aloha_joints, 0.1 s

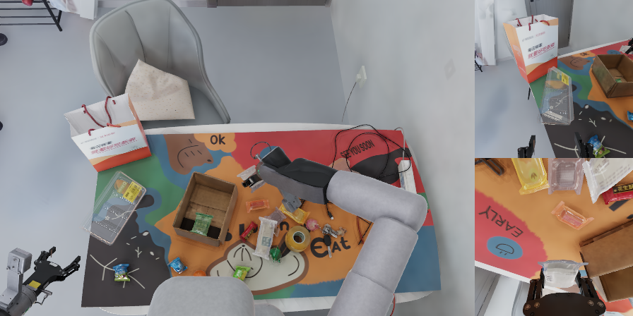R joints 98 34 -124 -87 -67 -42 12, 495 -108 104, 26 22 -94, -62 78 1, 50. L joints 46 17 -59 -119 -12 24 -69, 253 434 167, 74 -29 -60, -38 -92 -2, 70. Camera 47 -30 1237, 42 -2 -91, -4 -100 1
[0.794, 0.298, -1.030, -2.076, -0.209, 0.427, -1.210, 1.00, 1.714, 0.592, -2.164, -1.519, -1.170, -0.737, 0.210, 0.71]

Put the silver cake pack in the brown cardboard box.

[0.794, 0.298, -1.030, -2.076, -0.209, 0.427, -1.210, 1.00, 1.788, 0.554, -2.107, -1.599, -1.010, -0.778, 0.352, 0.67]
